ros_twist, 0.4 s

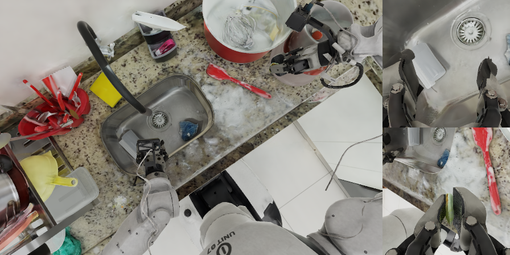R 388 -371 407, 37 60 -71, 26 -80 -54, 7. L 424 65 204, 73 -19 -65, -45 -86 -26, 71. Camera 355 -72 937, 5 -3 -100, -56 -83 0

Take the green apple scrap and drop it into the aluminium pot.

right_twist: {linear: {x: 0.008, y: -0.117, z: 0.021}, angular: {x: -0.16, y: -0.12, z: -0.06}}
right_gripper: {position: 0.000}
left_twist: {linear: {x: 0.046, y: 0.044, z: -0.055}, angular: {x: 0.00, y: 0.07, z: 0.33}}
left_gripper: {position: 0.072}
